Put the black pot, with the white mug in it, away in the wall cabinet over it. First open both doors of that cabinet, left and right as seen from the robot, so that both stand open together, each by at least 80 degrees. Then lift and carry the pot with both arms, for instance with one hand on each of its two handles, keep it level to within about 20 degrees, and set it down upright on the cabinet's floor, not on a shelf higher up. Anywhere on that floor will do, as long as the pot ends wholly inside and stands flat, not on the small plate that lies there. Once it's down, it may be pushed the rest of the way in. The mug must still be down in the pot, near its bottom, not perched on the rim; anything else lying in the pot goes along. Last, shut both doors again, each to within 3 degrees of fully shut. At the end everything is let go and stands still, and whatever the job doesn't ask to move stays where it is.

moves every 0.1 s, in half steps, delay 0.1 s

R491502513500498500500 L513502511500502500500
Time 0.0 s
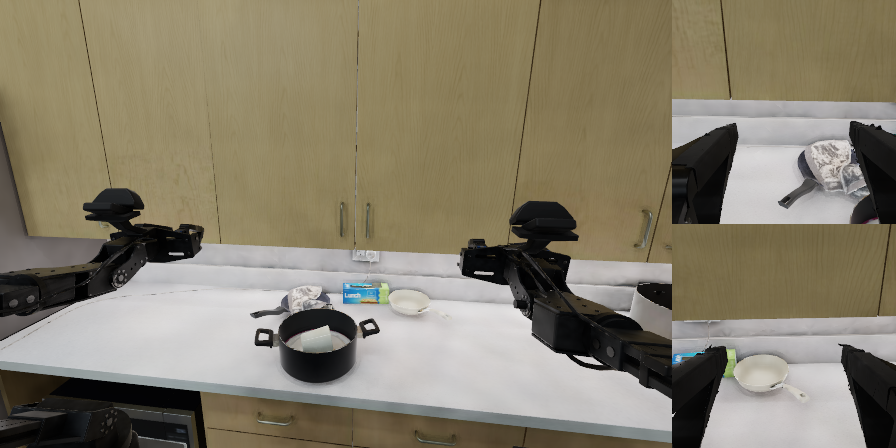C514 R573543389516494598599500484065 L423540409509493599600498491065

R485504526500494500500 L526504519500506500500
R469506544498488502495 L550508534498512498495
R462502557500486500495 L562504545500514498495
R459494561502484500500 L564498547502514498500
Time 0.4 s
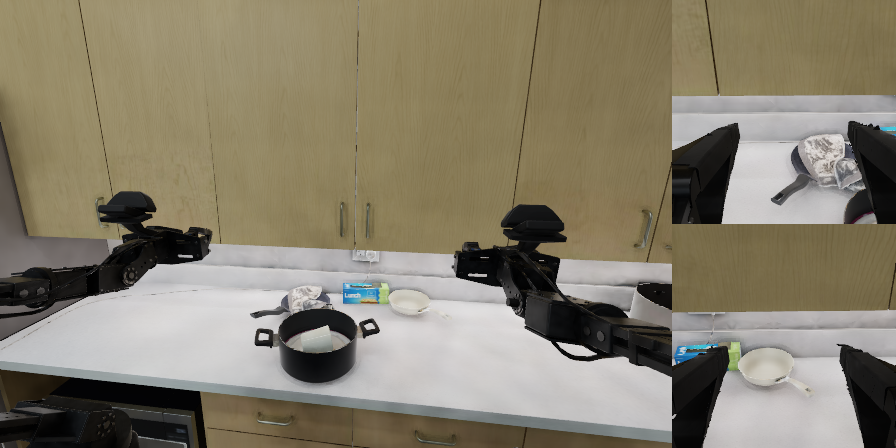C514 R571546394514497599599500486062 L428543413513495599599499487062

R457492563504484500500 L564496549502514498500
R457490565504484500500 L564496551502516498500
R454490568504484502500 L569494552502516500500
R465486548504488502500 L551490536504512500500
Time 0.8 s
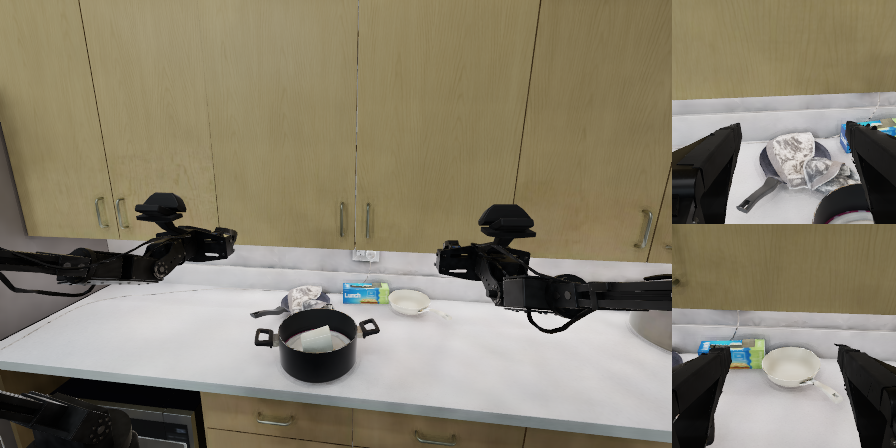C514 R565548405505498600600499495060 L439546421521497598598499479061

R465486546504488502493 L553492536504512498492
R462484555506486501493 L559490543504514498492
R453486564506484501500 L570492550504516500500
R463484547506486499500 L552488534504512500500
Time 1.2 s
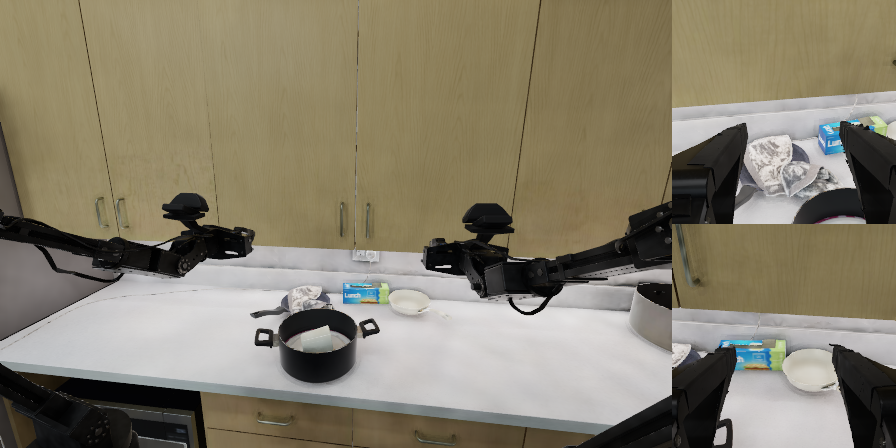C514 R559550414499499600600500501054 L448547429528498596596499472053

R463484545504486500500 L552488534504512498500
R460484553504486500500 L559490541504514498500
R453484562506484501500 L572492548504516498500
R463484545506488501500 L554486534504512498500
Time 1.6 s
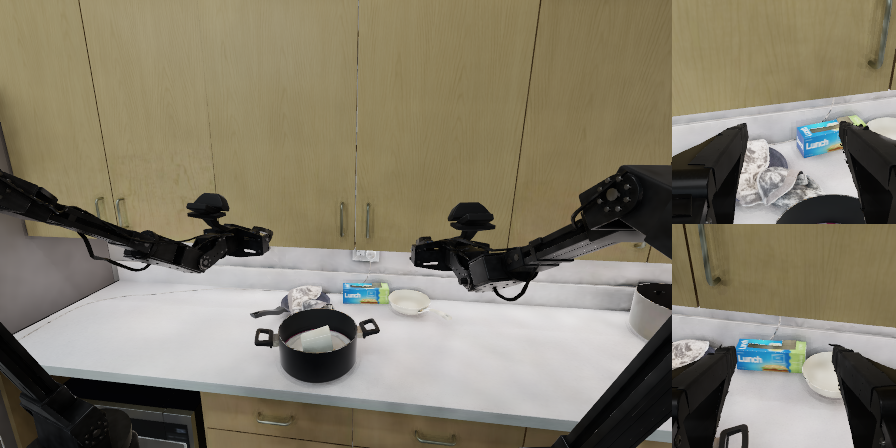C514 R555552422493501600600499507054 L456549435534499594594499466053

R463482547506486501492 L554486534504512498493
R458482553506484501492 L559486541504514498493
R453482562506484501500 L570490546504518498500
R463478545506488499500 L554486532504514498500
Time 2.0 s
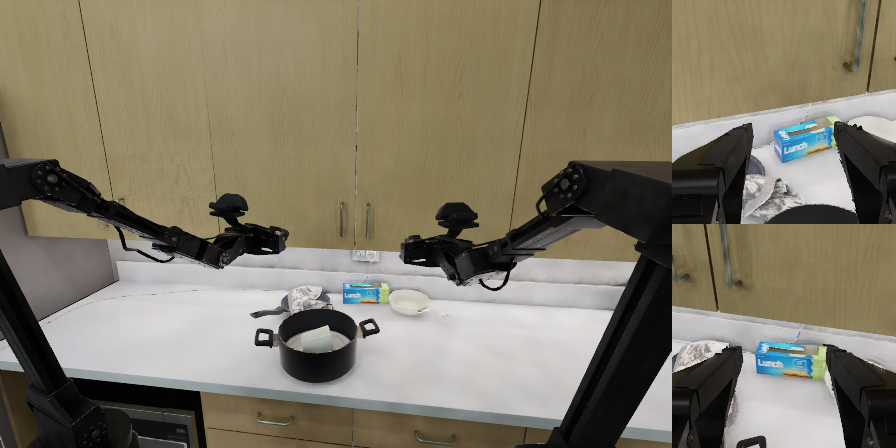C514 R549554433484501599599500516046 L467551443542500591591499458047

R461478545506486499500 L554482532506512499500
R458480551506484501500 L563482539506514497500
R453482560504484502500 L572488546504516498500
R461476543506488501500 L552482532504512498500
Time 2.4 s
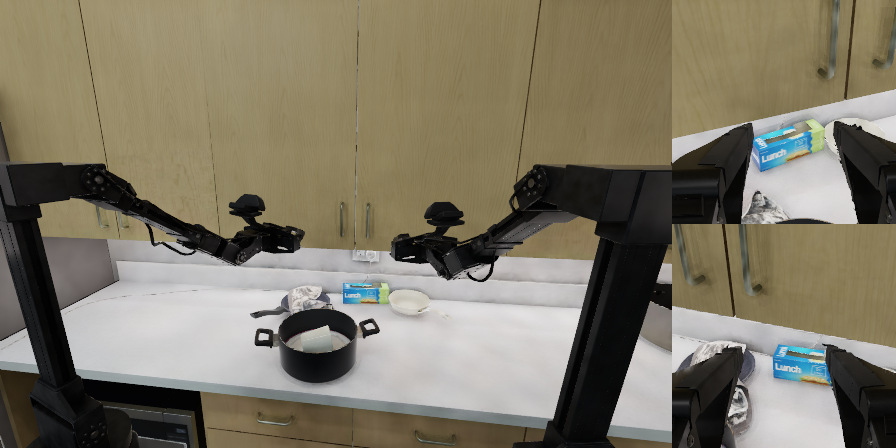C514 R543556442477502597597500523046 L477553450549501587587500451046

R461476545506488499492 L550480532504512498492
R458474553506486501492 L557480542504512498492
R455476564506486501500 L566480549504514498495
R463474545506488501500 L550476532506510497500
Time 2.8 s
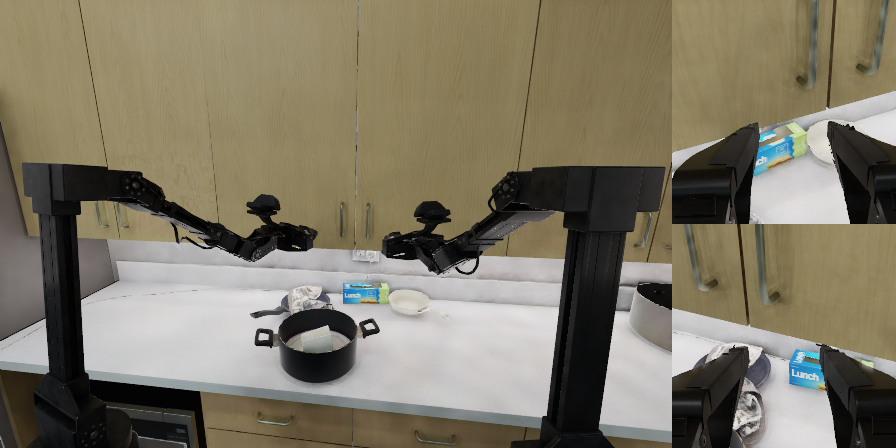C514 R538557451471503596596500529039 L485555458555502584584500445039

R469470542506492501495 L544472531506508497495
R469464542508492501495 L538470534506508497495
R469464542508492501500 L536470534506506497500
R472464536508494501500 L532468528506506497500
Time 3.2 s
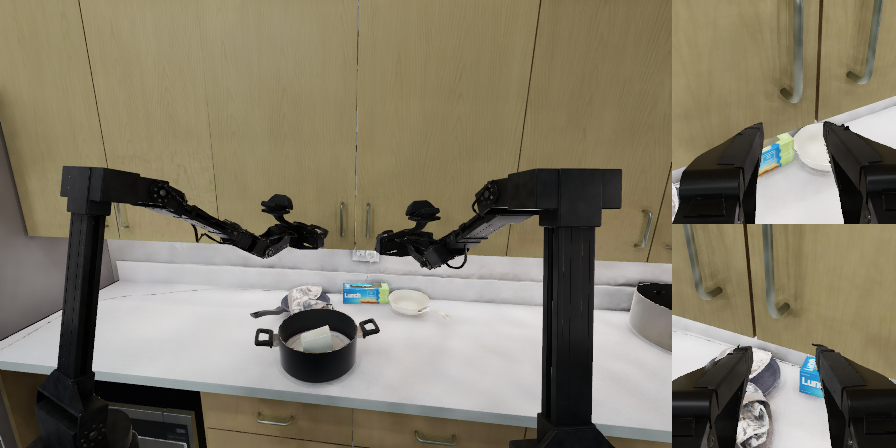C514 R534559460467503594594500533034 L492556465559503581581500441034

R477464529506494501500 L527466523505504495500
R478462521506496501500 L522464518505504495500
R482462516508496501500 L518462512505502495500
R482460514508496503500 L517460510505502495500
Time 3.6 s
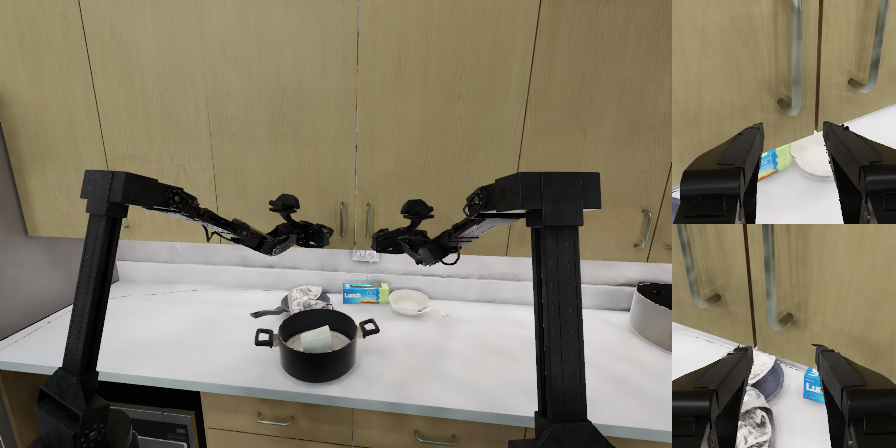C514 R532559465465504594594500535034 L496557469560503580580500440034

R482460514508496503500 L517462510505502495500
R481458512508496503500 L517462508507504495500
R481458512508496501500 L517462508505504495500
R483458510506496501500 L513458507507502495500
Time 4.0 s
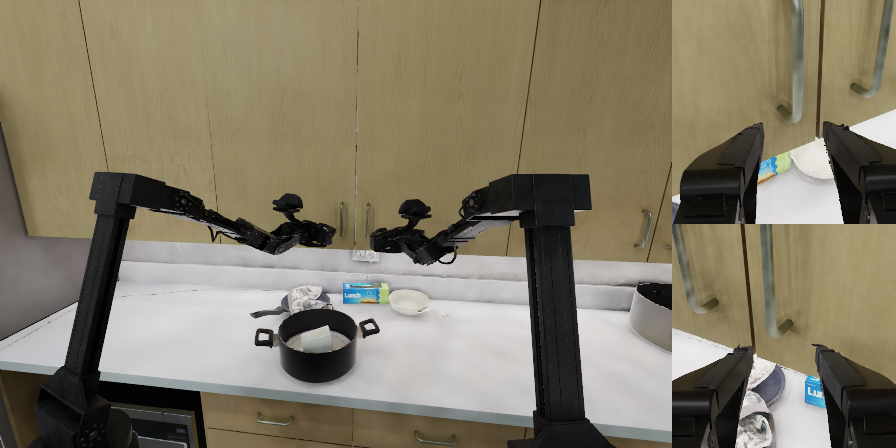C514 R531560468464503593593500536034 L498557472561503579579500439034

R484456504508498501500 L510460503505502495500
R486456498508498501500 L506458499505500495500
R488458497508498503500 L504460498505500495500
R488458497508498503500 L504458496507500495500
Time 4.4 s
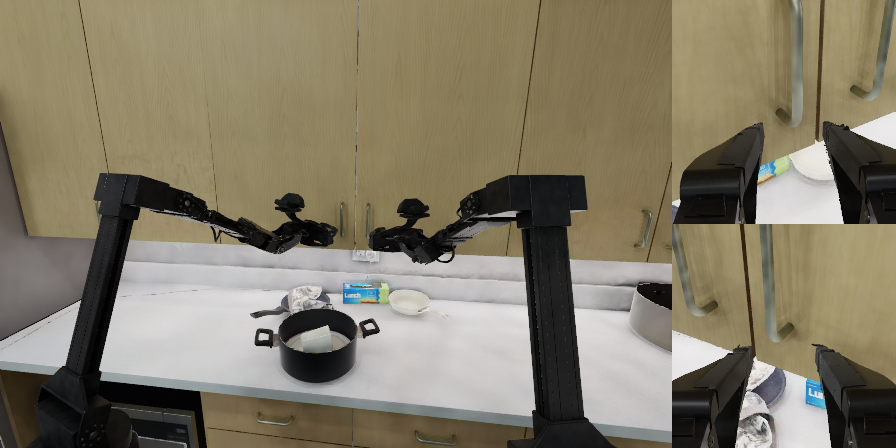C514 R531560469464504593593500536034 L498557473561504579579500439034

R488458497508498501500 L507458495507502495500
R489462495508498501500 L505460495507502495500
R496468496506498501500 L504468496506500497500
R500474498 L500474496
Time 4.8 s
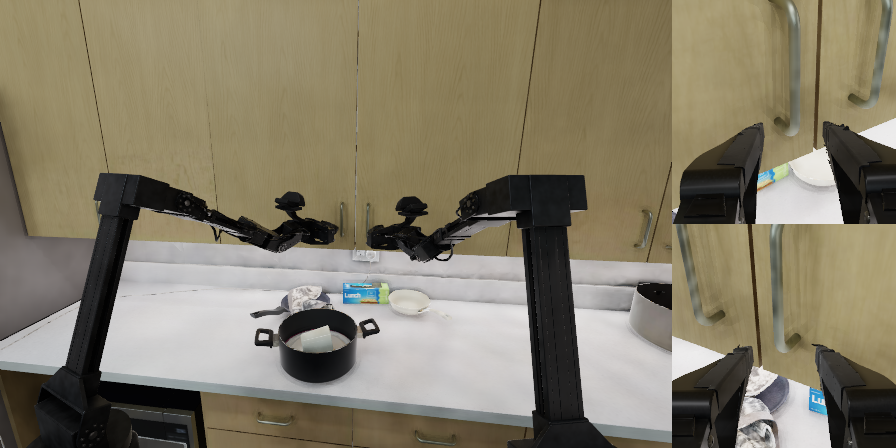C514 R529557469463502593593500537034 L499555473561502579579500439034

R500484498 L500482496
R502494498 L500492498
hold
hold
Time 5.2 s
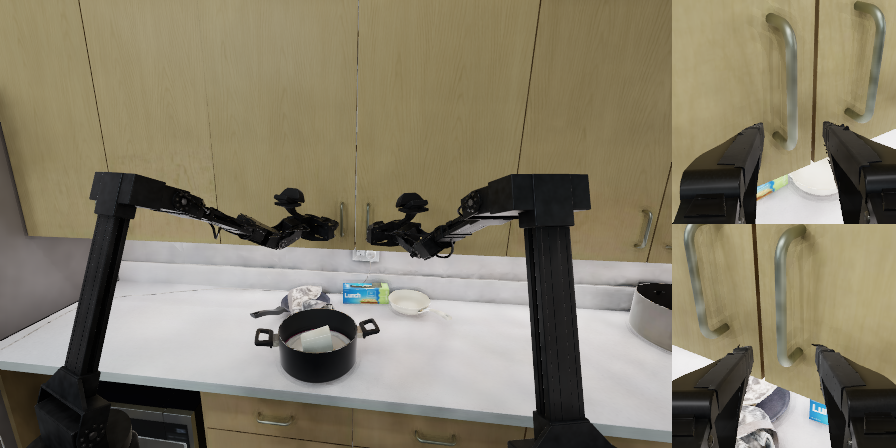C514 R529554469463500593593499537034 L499552472561500579579500439034

hold
hold
R490498519 L512502517
R480494537 L526502533
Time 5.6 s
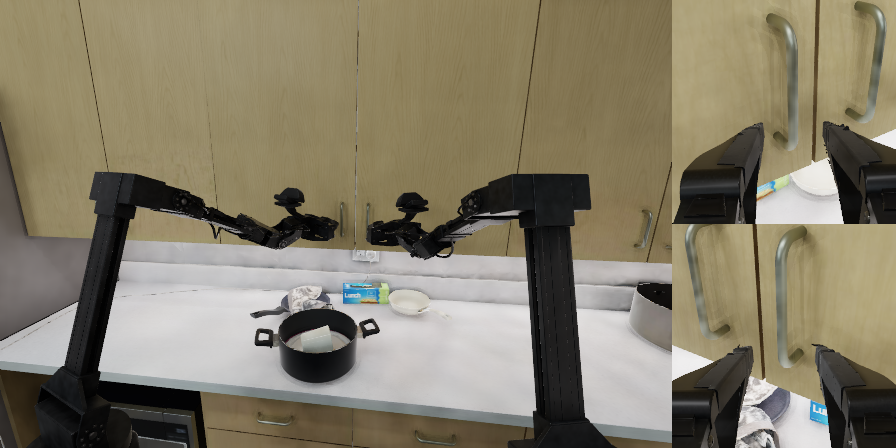C514 R529554469463500593593499537034 L499552473561499579579501439034

R472502552498500500495 L538510546498502500495
R465514559496500500495 L542524551496502500495
R472518550496500498494 L535524542496500500494
R480518537498500498495 L526524531496500502495
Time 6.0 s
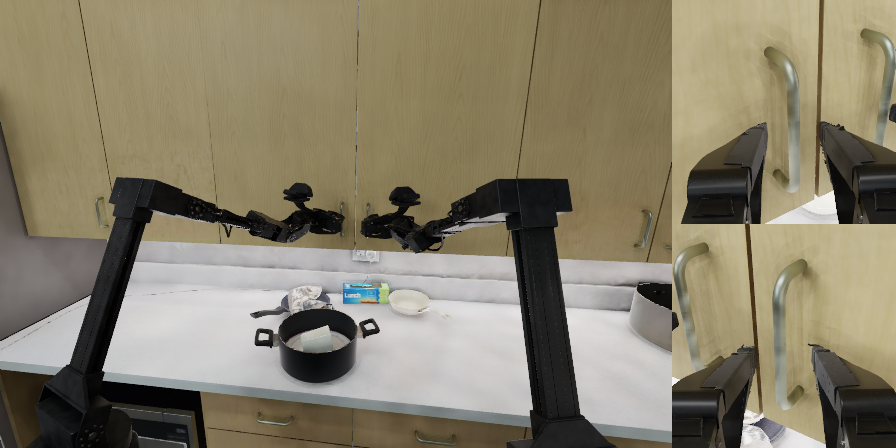C514 R525551477463499593593500537029 L505549480561498579579501439029

R488516520498498498494 L514520518496500500494
R491516511498498500494 L505520511496500500494
R495516507498500498494 L505520505496500500494
R495516505498500498494 L502522504496500500494
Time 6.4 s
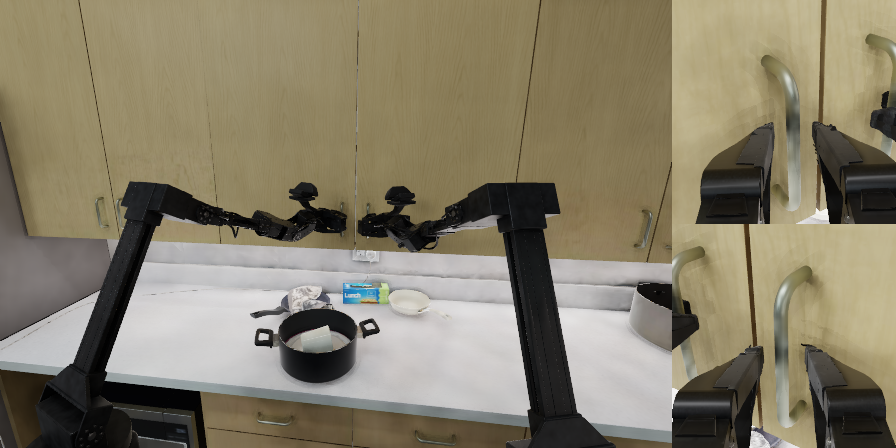C514 R524552480463499593593500537020 L507549482561498579579501439021

R494516503498500500494 L502522504496500500494
R494516503498500498494 L504524504496500500494
R496512502498500498494 L502516504498500500494
R496506500498500500495 L502508502498502500495
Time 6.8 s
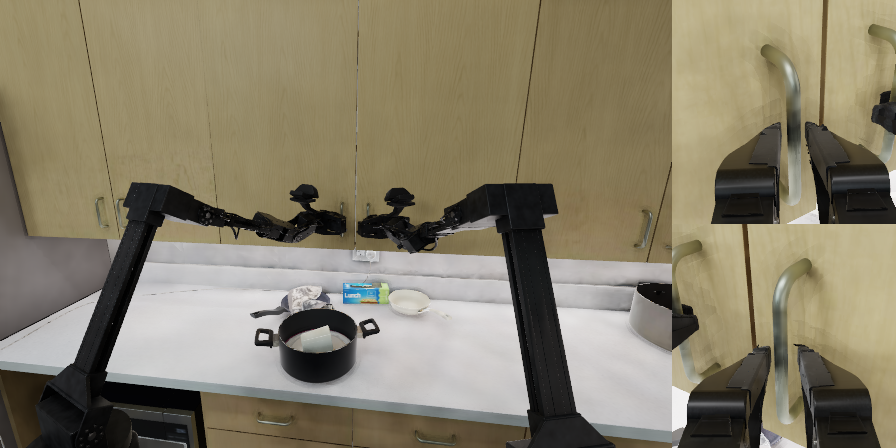C514 R524553480463500593593500537012 L507551483561500579579501439012

R498504500500500500495 L500504502500500500495
R498502500500500500495 L498500502500500500495
R500500500500500500495 L500502500500500500495
R500500500500500500495 L500502500500500502495
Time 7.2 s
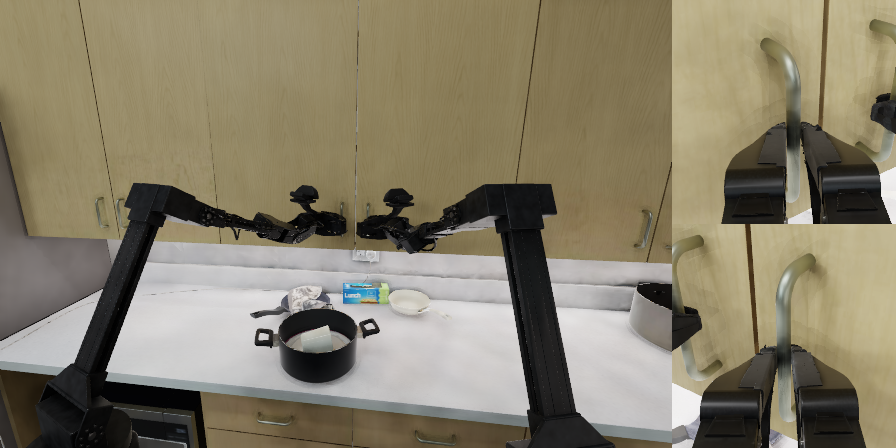C514 R523553480463500593593500537005 L507552483561500579579500439008

R500500500500500500495 L500502500500500502495
R501500490500500500507 L497502488500500502507
R500500480 L495502476
R500500452496500500500 L486500449498500502500
R502502429 L479502428496500504500
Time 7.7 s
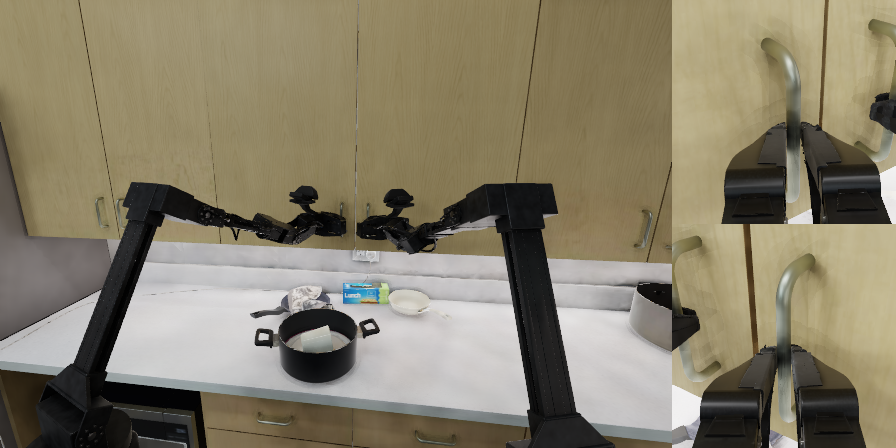C514 R523553479463500593593499537005 L507552481561500579579499439008

R501502439 L483502440
R505500437496500498500 L477502438496500504500
R508500429 L471502429
R508502418494500499500 L466500419496500504500
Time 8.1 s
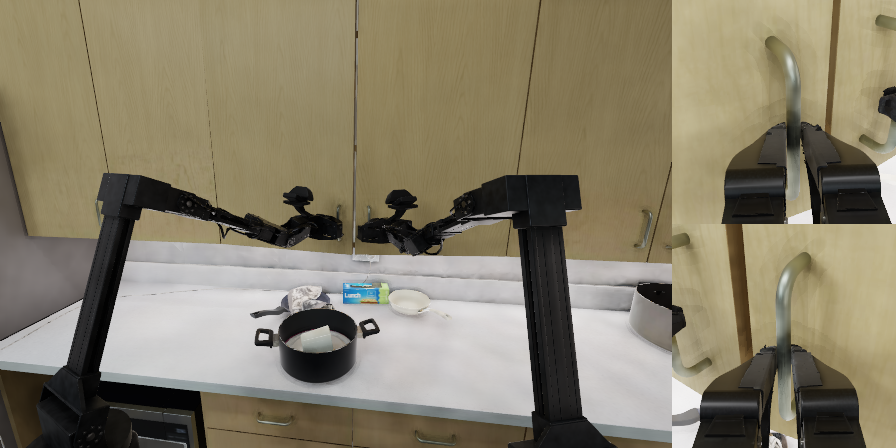C514 R523554469463502593593499537005 L504552470561502579579500439007

R512500418 L462500420496500504500
R516500416494500499500 L458502420495500505500
R518502415 L456502419496500504500
R513500440 L467502443
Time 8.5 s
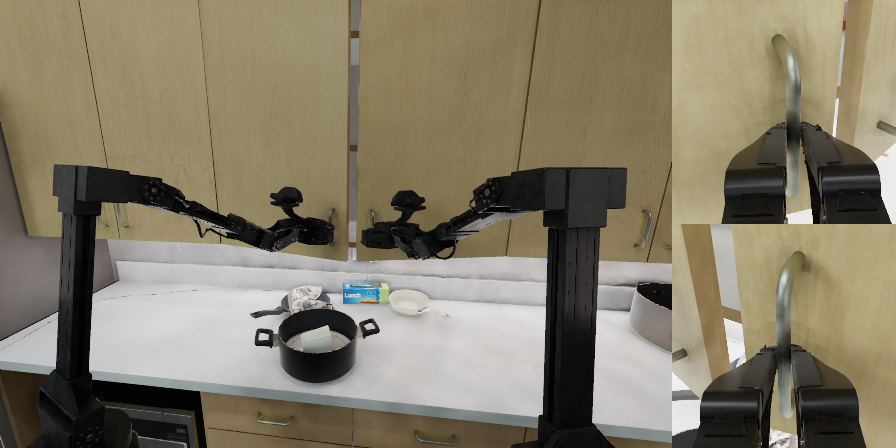C514 R525554455463506593593499537005 L498552457561505579579499439008

R515500440496500500500 L463502446498500504500
R522500433 L458500438496500504500
R527500420496500498500 L449502427
R519500441 L461502446
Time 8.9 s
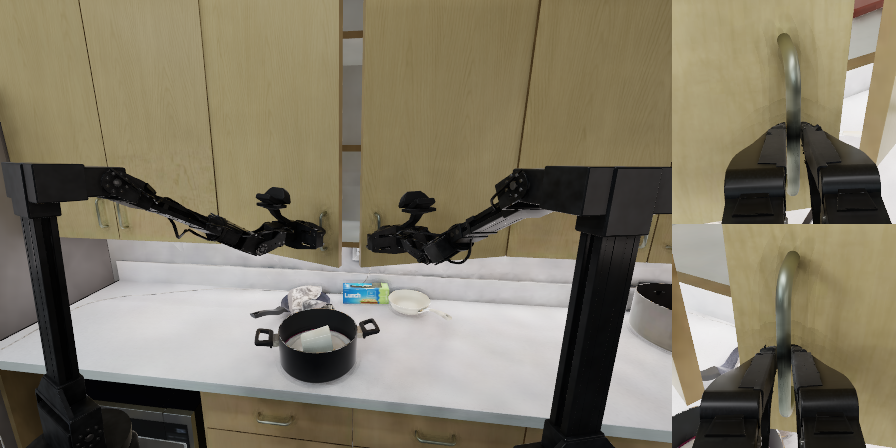C514 R527554445463508592593499537005 L492552447561508579579499439008

R521500441 L458502451498500502500
R526500434496498500500 L451500443498502504500
R533500424 L442502434496504504500
R524502447 L458502455
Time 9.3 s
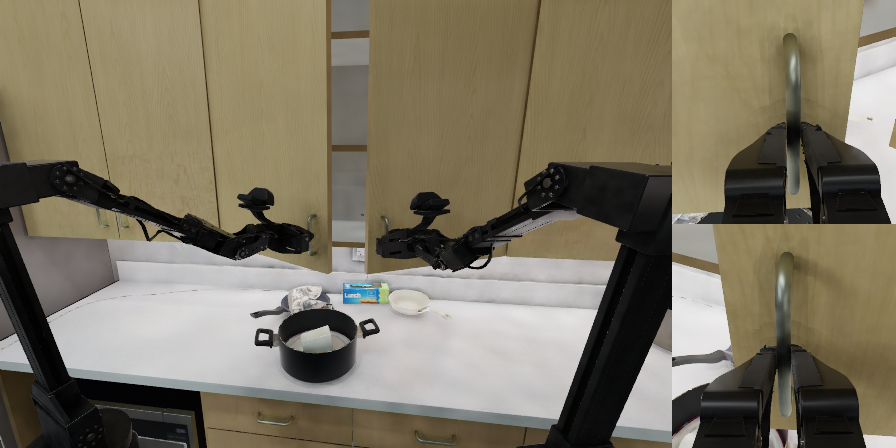C514 R531553434462510592593499538005 L485552437562510578578499438007

R526500447498498498500 L455504457498502504500
R531502440496496498500 L448504450498504504500
R533500436 L443504446498506504500
R537502435496496498500 L441506447496506504500
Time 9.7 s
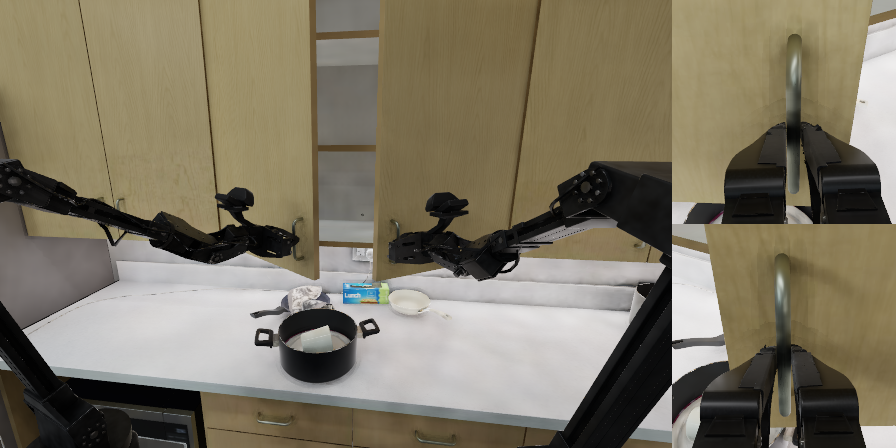C514 R536553425461512591592499539005 L477552429563512576577499436008

R541502435496494498500 L437506447497506506500
R528504450498494500500 L453506461499506506500
R532504450498494498500 L451506463499506506500
R538502445496494500500 L441506461496506504500
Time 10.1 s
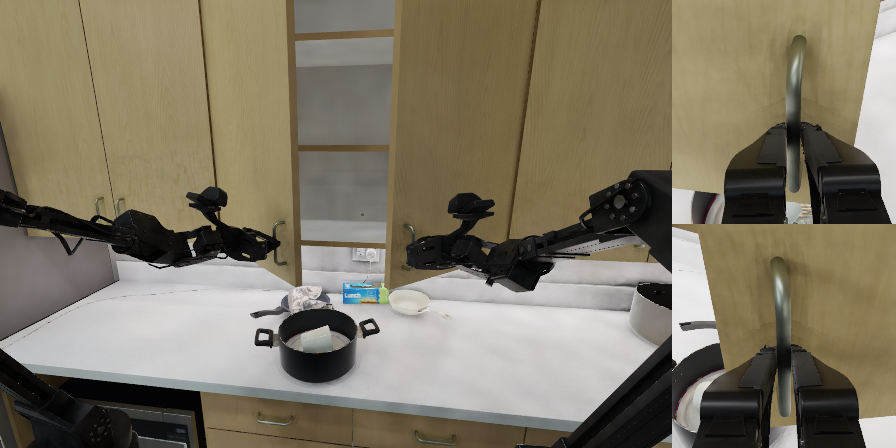C514 R542553415459514590591499542005 L468552421566515574575499434008

R529506456 L456506467498506504500
R533504458496496498500 L450508468497506506500
R543506451494494499500 L439508465495506507500
R537506453494494499500 L446510468495504507500
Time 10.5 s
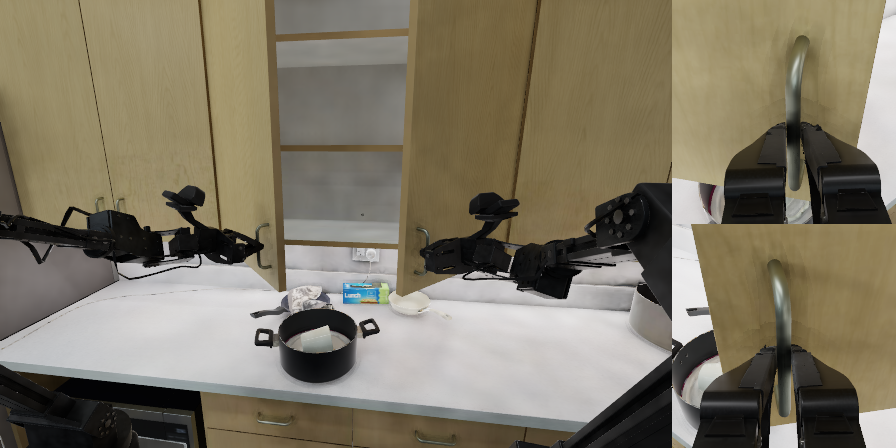C514 R548553407456517588589499545005 L459552416568518571572500431008

R541508453494496499500 L442508469495506507500
R549506452492496499500 L434510470493506507500
R549506452492496501500 L434510470493506507500
R551508452490494501500 L432510472491506505500
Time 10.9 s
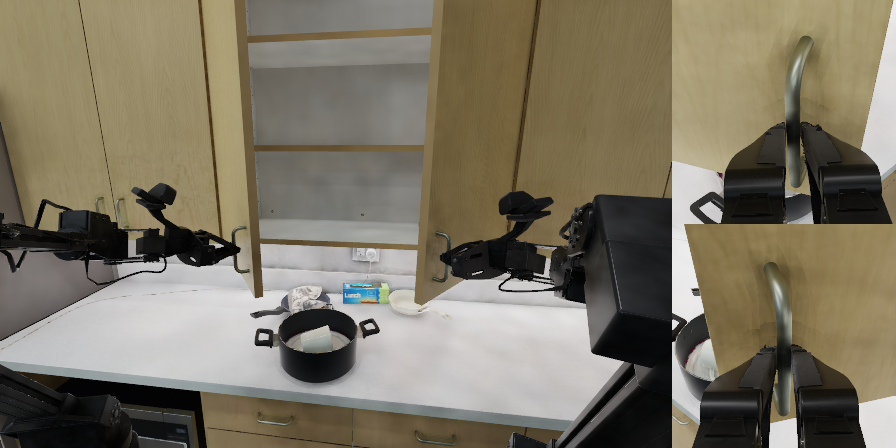C514 R556553399454520587588498547005 L448552410569523569571502429008

R555508453490494499500 L426512474491504505500
R557508453490494499500 L425510475491504505500
R559506457490496501500 L423510479489502505500
R560506459490496501500 L421510483489500505500
